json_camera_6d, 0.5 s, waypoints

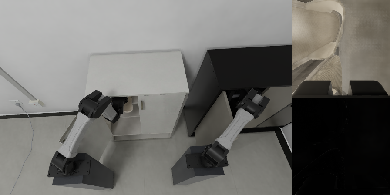R 669 -100 1196, -5 -72 70, -2 -70 -72, 2. L -136 -49 1180, -6 -69 72, -3 -72 -70, 3. Camera 827, -1 -50 -87
{"right": {"position": [0.669, -0.100, 1.196], "rotation": [-0.998, 0.050, -0.022, -0.020, -0.695, -0.718], "gripper": 0.002}, "left": {"position": [-0.136, -0.049, 1.180], "rotation": [-0.998, 0.065, -0.023, -0.031, -0.718, -0.696], "gripper": 0.003}}

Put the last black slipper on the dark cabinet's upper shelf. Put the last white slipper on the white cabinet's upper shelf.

{"right": {"position": [0.670, -0.129, 1.218], "rotation": [-0.999, 0.025, -0.032, 0.007, -0.657, -0.754], "gripper": 0.000}, "left": {"position": [-0.135, -0.078, 1.201], "rotation": [-0.999, 0.044, -0.029, -0.008, -0.681, -0.733], "gripper": 0.000}}
